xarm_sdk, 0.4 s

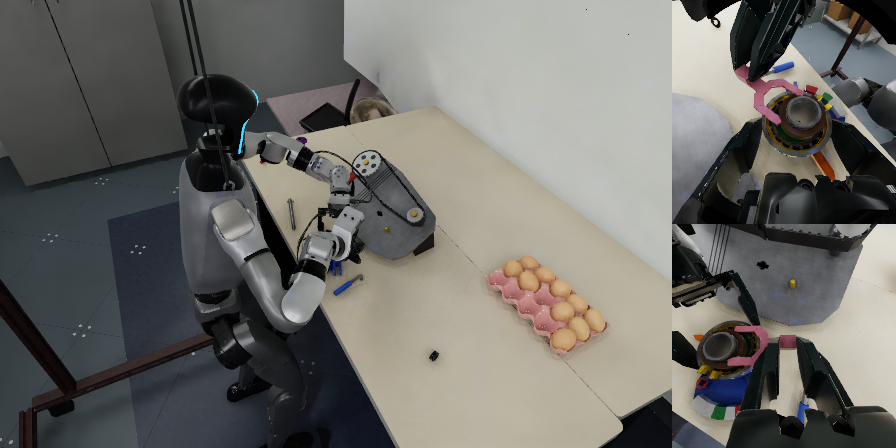R 279 -94 74, 71 38 -59, 49 -87 4, 16. L 254 -27 43, -35 -75 -56, -91 42 1, 72. Camera -68 -805 863, 28 68 -67, 93 -38 0
right.set_servo_cartesian([279.0, -94.4, 73.5, 176.0, -53.8, 32.7])
right.set_gripper_position(169)
left.set_servo_cartesian([254.1, -27.2, 42.8, 178.9, -55.8, -113.8])
left.set_gripper_position(746)

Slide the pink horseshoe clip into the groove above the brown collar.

right.set_servo_cartesian([272.5, -85.8, 71.5, 176.9, -53.1, 32.4])
right.set_gripper_position(0)
left.set_servo_cartesian([253.9, -27.1, 42.8, 178.9, -55.8, -113.9])
left.set_gripper_position(329)
